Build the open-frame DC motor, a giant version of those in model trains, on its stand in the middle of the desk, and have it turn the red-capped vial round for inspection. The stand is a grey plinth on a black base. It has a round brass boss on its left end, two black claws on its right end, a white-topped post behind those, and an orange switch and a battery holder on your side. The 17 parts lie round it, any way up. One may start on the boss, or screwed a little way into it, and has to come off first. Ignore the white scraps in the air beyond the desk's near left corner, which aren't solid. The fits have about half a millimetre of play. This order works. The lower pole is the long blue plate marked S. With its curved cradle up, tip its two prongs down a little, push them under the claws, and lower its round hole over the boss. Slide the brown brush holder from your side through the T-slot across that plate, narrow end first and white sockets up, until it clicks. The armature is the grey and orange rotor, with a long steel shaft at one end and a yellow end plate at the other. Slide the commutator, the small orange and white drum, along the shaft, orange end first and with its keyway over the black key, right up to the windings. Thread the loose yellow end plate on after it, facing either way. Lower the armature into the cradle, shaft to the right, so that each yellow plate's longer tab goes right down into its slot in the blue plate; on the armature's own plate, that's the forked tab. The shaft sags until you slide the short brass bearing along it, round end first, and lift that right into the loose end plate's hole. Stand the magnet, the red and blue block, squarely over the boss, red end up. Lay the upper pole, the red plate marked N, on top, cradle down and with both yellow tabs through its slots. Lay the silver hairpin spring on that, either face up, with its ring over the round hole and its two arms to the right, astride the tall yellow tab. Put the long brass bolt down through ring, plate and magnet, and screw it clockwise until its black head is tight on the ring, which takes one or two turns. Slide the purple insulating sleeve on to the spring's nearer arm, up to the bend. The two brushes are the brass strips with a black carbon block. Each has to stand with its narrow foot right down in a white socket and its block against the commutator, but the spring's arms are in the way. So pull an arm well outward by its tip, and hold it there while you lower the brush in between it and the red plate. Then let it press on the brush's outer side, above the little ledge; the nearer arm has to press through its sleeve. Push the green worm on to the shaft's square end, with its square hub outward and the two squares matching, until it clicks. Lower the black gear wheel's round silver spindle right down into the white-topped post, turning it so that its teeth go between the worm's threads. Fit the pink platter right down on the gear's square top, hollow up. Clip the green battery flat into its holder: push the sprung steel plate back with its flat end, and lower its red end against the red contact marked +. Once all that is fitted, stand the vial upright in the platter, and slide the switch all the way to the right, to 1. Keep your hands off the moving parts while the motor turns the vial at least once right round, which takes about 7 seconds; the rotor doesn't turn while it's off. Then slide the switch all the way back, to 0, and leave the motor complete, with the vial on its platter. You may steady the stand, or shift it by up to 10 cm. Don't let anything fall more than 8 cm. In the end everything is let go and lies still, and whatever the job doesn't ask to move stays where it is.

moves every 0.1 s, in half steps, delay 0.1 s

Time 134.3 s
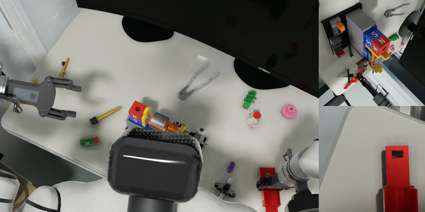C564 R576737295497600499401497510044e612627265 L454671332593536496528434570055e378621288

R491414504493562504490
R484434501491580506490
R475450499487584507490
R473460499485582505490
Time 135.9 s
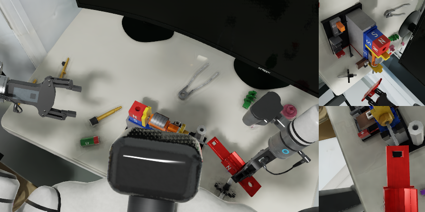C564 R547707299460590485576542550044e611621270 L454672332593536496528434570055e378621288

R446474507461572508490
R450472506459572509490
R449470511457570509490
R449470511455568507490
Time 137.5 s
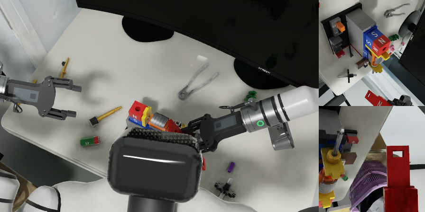C564 R510679312412547489489458410044e608631276 L454672332593536496528434570055e378621288

R470454523430536519490e491526504
R470454523428534519490e490530502
R474456522427530521490
R479456525427528523490
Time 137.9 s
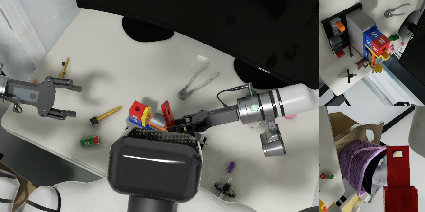C564 R505671317405530493478416450044e606634277 L454672332593536496528434570055e378621288

R483458524427524523490
R484460524425522524490
R489466525424518526490e484538499
R493470526424514528490e479546498
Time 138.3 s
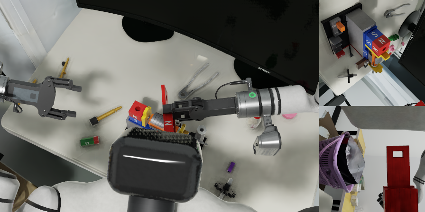C564 R502664323401511498489401506044e604639278 L454672332593536496528434570055e378621288

R496488521432510528490
R498502519436506528490
R498518511459502517490
R496522503484500510490
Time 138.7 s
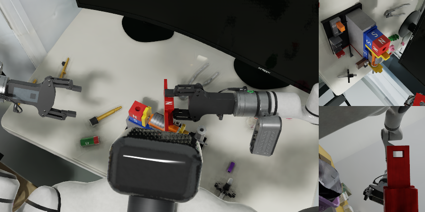C564 R502665327400496503505412548044e599646278 L454672332593536496528434570055e378621288

R498512498495500505490
R497500496
R499494496
R499494496
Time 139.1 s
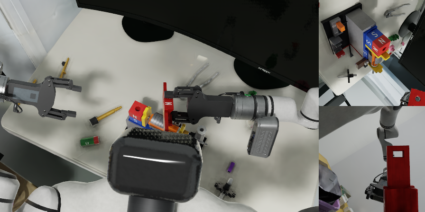C564 R502667327400494503507413550044e597648279 L454672332593536496528434570055e378621288

R500496498
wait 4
L525496495503504493500
L551492487505508487500
L564488485508510480500
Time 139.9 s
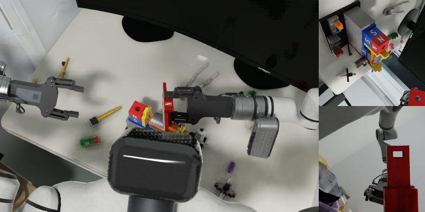C564 R502667327400494503507413550044e597648279 L458671330595532494527432568055e378623288

L565486489508508480500
L567486488506508480500
L565486487508510480500
L565488487508510480500
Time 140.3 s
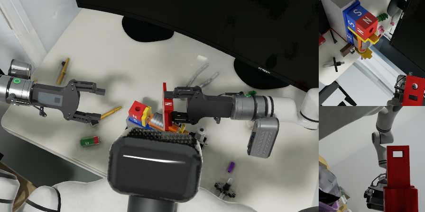C564 R502667327400493503507413549044e597648279 L471668328598519490522425562055e381631290

L566490484506510480500
L566488484506510480500
L566488484506510480500
L566488484506510480500
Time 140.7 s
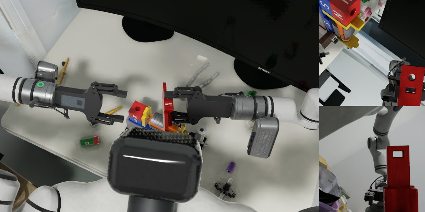C564 R502667327400493503507413549044e597648279 L484666325598507484515419557055e386639294

L566488484507510482500
L562488485507510482500
L554490487507510484500e542546518
L541494490504508489500e535536511
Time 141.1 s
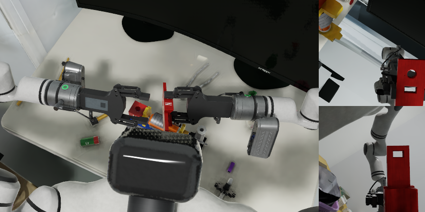C564 R502667327400493503507413549044e597648279 L496664323597497478509415552055e392647298

L535494491502504491500
L529494492501502494500
L525496493
L519498494502502498500
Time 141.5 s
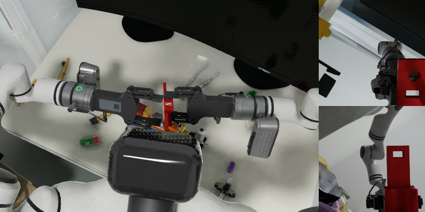C564 R502667327400493503507413549044e597648279 L502663321597492476506414551055e396652299

L515498495
L515498495
L515498493
L515498495
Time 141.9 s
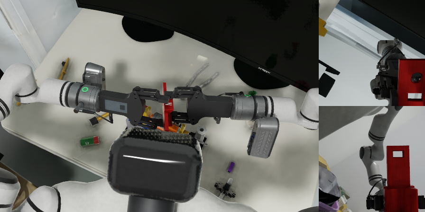C564 R502667327400493503507413549044e597648279 L504663320597492476506414551055e397653299

L513500495
L509500496
L504500497
hold
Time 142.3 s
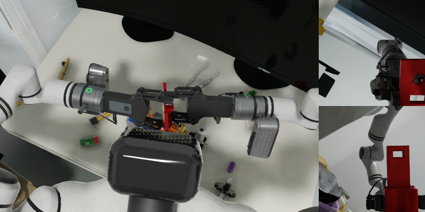C564 R502667327400493503507413549044e597648279 L506663320597492476506414551055e398653299

hold
L502500498500502500460
L502500498500502500460
L502500498500500500460
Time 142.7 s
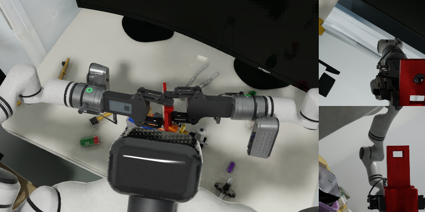C564 R502667327400493503507413549044e597648279 L506663320597492475506414551044e398653300

L502500498500500500460
L500500500500500500460
hold
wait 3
R500500502500500500514
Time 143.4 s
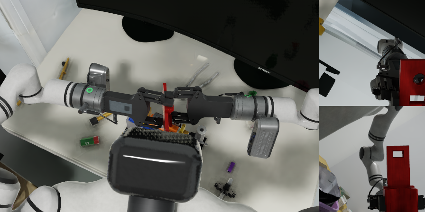C564 R502667327400493503507413550044e597648279 L506663320597492475506414551044e398653300

R500500502500500500508
R500500500500500500507
hold
hold
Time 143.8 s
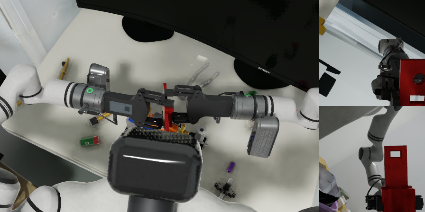C564 R502666327400493503507413549052e597648279 L506663320597492475506414551044e398653300

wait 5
R515500501
R527502501
R560504502
R586504503502502500500
R601508512514510487500 L500502500497502507490
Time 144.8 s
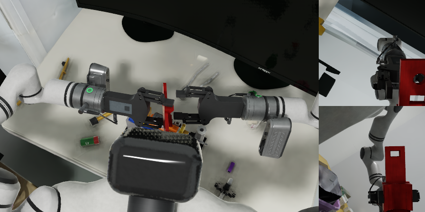C564 R513668327400494504507413549052e600646277 L506663320597492475506414551044e397652300

R606512519524518477500 L500504500495502513490
R612520528528522468500 L498514502494502528490
R610524528529524463500e538464449 L497524507491502543490
R605522531531522461500e534464446 L493532516490498551490
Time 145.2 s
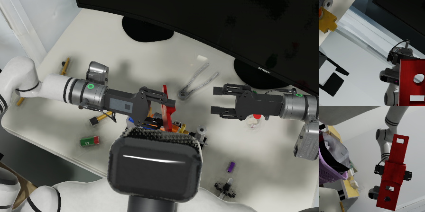C564 R535671333402512519494405531052e606639271 L506665320596508473522421557044e395644304

R599526526528520459500 L492538520489496555490
R583518524526518460500 L490540522489494557490
R573516519523516463500 L491538524491494557490
R548510513517512472500 L491540524493492555490
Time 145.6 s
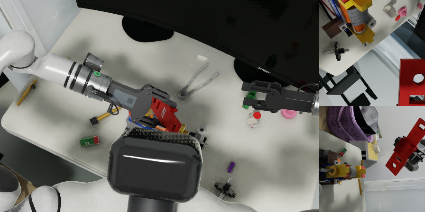C564 R552675338412533535470405514052e611631261 L505673323587542474548444567044e395624313

R524506505510508481500 L491538526495490554490
R508502500504502491500 L492538528497488554490
R504500501 L494538530499486553490
L495540527500486551490
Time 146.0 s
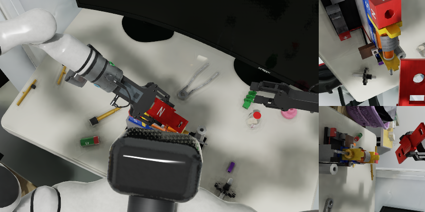C564 R555676338416538539463408511052e613628257 L503682328566572477558471577044e406606321

L496540529500484551490
L497544527502482551490
L499548523502484551490
L498558519505486546490e599506524
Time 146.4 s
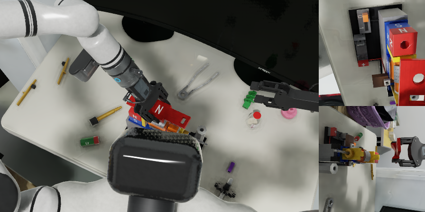C564 R555676339416538539463408511052e613627257 L501692334538591484551494586044e424597327

L499566515506486540490e588532521
L495562505503496522490
L500546502501502506490
L498526502
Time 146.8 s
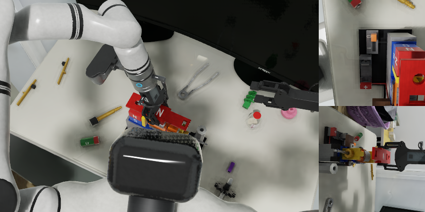C564 R555676339416538539463408511052e613627257 L501702335523597488546500589044e436599330

L498510502e495518503
L498502502e495514503
L494506501
L496504501
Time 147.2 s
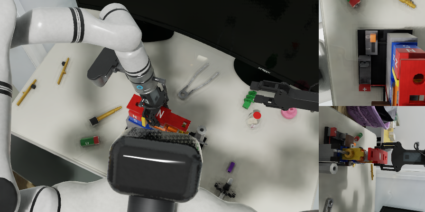C564 R555676339416538539463408511052e613627257 L501704335523597488546500589044e436602330

hold
hold
hold
hold
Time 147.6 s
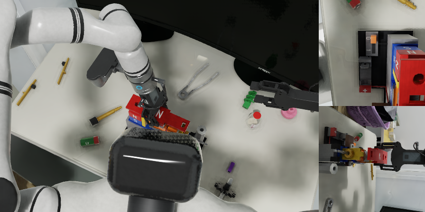C564 R555676339416538539463408511052e613627257 L500704336522597488546500589044e436602331

hold
L500506500
L500512502498502500490
L498516500
L498518498e493530506
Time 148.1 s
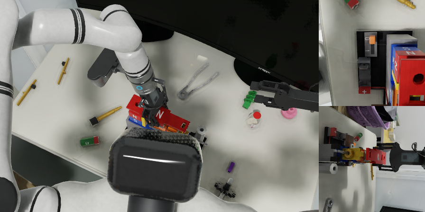C564 R555676339416538539463408511052e613627257 L501706336522597487547501588044e436604331

L498518498e491532504
L496520499
L498512500
L500512500
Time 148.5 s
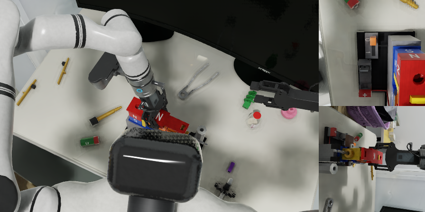C564 R555676339416538539463408511052e613627257 L500709336522597487547501588044e435608331

L500514500
L500512500
L500506500e494516501
Le494514501
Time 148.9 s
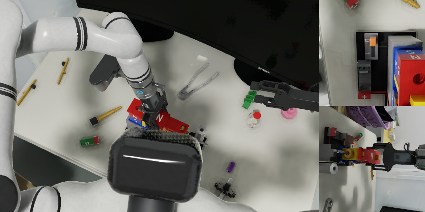C564 R555676339416538539463408511052e613627257 L500710336522597487547501588044e435610332

L498504498
hold
hold
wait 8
L498502500500500500514
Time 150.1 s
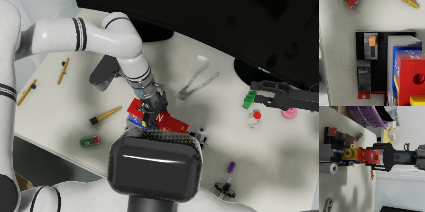C564 R555676339416538539463408511052e613627257 L500710336522597487547501588044e435611332

L498502500500500500507
L498502500500500500506
hold
hold
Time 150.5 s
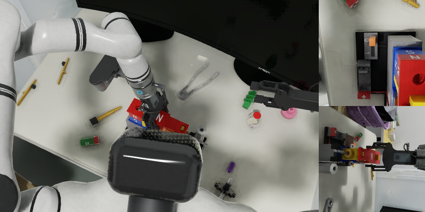C564 R555676339416538539463408511052e613627257 L500711336522597487547501588052e434610332

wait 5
L496486501
L493472504
L496446519506508499500
L498428531509516496500
L511452543521540492500
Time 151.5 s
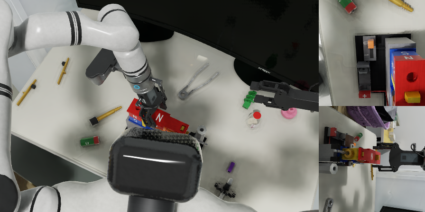C564 R555676339416538539463408511052e613627257 L499702338523597489553497585052e433608331

L518488549532562489500
L528512545536568488500
L531522543537568490500
L531532543538568494495
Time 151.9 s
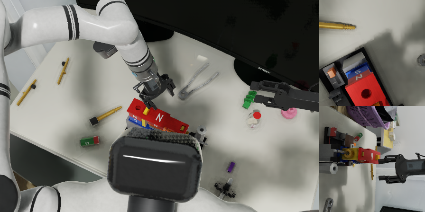C564 R555676339416538539463408511052e613627257 L504702349527596502585475546052e433608331

L531536541538568496495e505544503
L529544541538568498495e507550503
L531548543541566500500
L533554540542564504500
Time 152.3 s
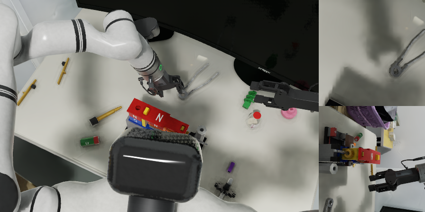C564 R555676339416538539463408511052e613627257 L510710358533593515594469489046e435616332

L535556542542566506500
L535564540543566509495
L535570540543564511495
L536574533535554509500e532574485
